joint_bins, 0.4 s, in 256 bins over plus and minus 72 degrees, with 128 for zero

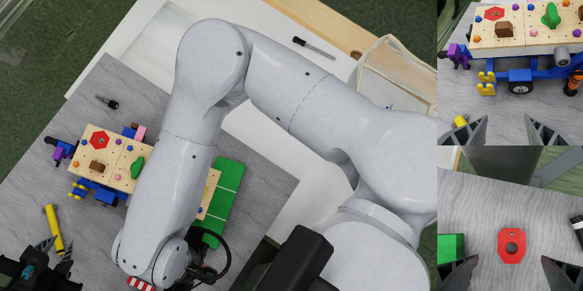R joints -12 -83 -28 -103 -5 -5 65, 159 45 194, -26 -5 -96, -20 98 1, 47. L joints 28 -16 -2 -109 -44 14 -34, 378 144 295, 24 -65 -72, -96 -26 -9, 28. Camera 124 22 1240, 13 -19 -97, -83 -56 0

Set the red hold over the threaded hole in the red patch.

121 125 122 135 122 127 123 155 128 128 128 128 128 128 128 89
